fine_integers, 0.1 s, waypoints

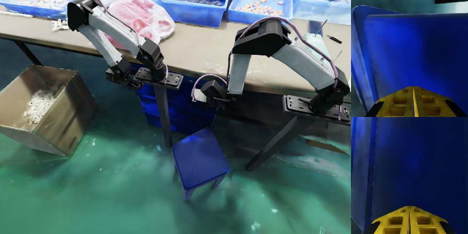R 110 111 -155, 61 52 -60, 70 1 72, 0. L 124 490 -166, 71 -2 -70, 70 3 71, 0. Camera -493 54 501, 53 20 -82, 31 -95 -3
11031,11130,-15469,16403,20946,13050,0,12441,49039,-16550,17262,17681,7053,0

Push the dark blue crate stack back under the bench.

12497,9370,-16691,16175,20473,12420,0,13075,49380,-16183,17323,17238,7543,0
